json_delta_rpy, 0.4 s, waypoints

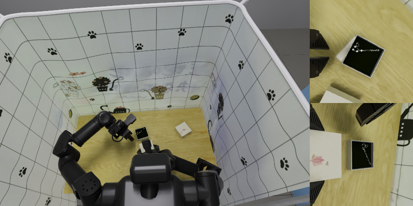R 333 18 60, 62 17 -77, 27 -96 0, 89. L 404 130 78, 13 -14 -98, -73 -69 0, 15. Camera -106 -13 1285, 55 -3 -84, -4 -100 0

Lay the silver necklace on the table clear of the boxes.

{"right": {"position": {"x": -9.7, "y": -2.8, "z": 0.8}, "rotation": {"roll": 0.1, "pitch": 0.0, "yaw": -0.1}, "grip": 0.74}, "left": {"position": {"x": 27.5, "y": -38.8, "z": -10.4}, "rotation": {"roll": 7.8, "pitch": 7.1, "yaw": 2.4}, "grip": 0.13}}
